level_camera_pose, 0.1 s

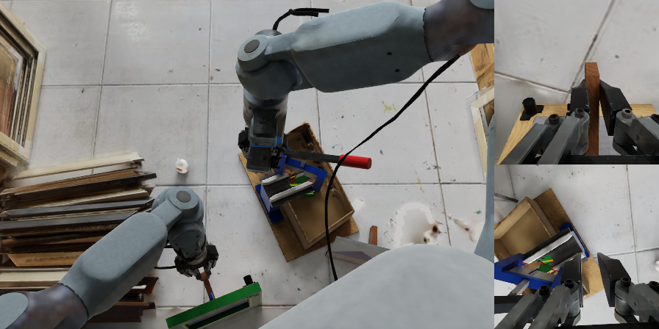R 29 945 360, -1 98 -21, -100 0 9, 18. L -97 1142 173, 10 97 -24, 93 0 38, 12. Camera 1190, 0 93 37, 100 0 0
R507736340499598479400500509018 L476786293510597476593500538012

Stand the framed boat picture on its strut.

L475788295509597476593500538007
